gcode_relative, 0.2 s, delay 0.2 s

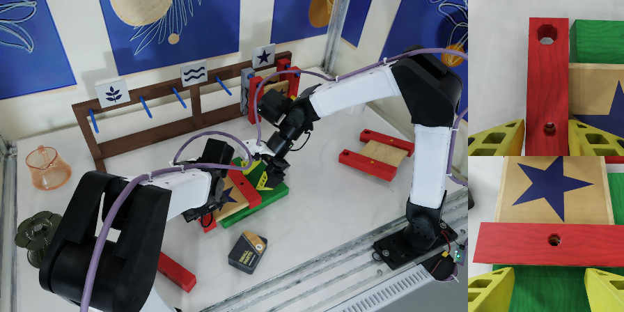R 288 -18 56, -9 64 -76, 99 14 0, 55. L 271 139 56, 52 -2 -85, 11 -99 9, 33. Camera -200 257 693, 65 -29 -70, -41 -91 0

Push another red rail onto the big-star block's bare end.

T1 G91 G1 X0.7 Y-0.3 Z0.5 A0.0 B0.0 C0.0 S54.9
T2 G91 G1 X-0.2 Y0.4 Z-0.1 A0.0 B0.0 C0.0 S0.0
